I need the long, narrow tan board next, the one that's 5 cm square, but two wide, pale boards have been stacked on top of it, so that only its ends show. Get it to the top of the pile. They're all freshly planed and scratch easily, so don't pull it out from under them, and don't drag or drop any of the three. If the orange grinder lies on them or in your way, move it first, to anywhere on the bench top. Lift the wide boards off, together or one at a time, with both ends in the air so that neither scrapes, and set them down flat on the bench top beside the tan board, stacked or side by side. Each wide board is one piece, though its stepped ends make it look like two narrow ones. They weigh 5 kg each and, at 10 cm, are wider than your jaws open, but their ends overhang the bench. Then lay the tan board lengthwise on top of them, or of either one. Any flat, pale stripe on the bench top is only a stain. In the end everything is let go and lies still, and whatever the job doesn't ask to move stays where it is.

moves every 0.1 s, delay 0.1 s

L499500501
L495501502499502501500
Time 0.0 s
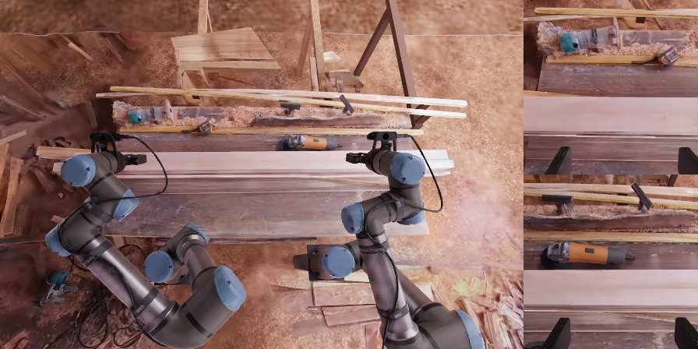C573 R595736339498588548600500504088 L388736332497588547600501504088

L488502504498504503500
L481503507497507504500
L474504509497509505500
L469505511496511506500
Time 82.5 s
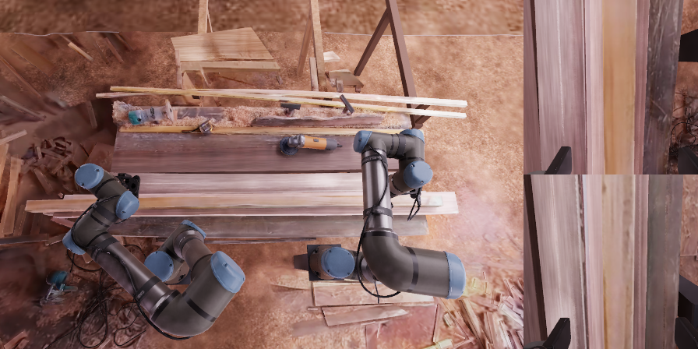C573 R623780311500600500503500400087 L375779304500600500504500400088

done
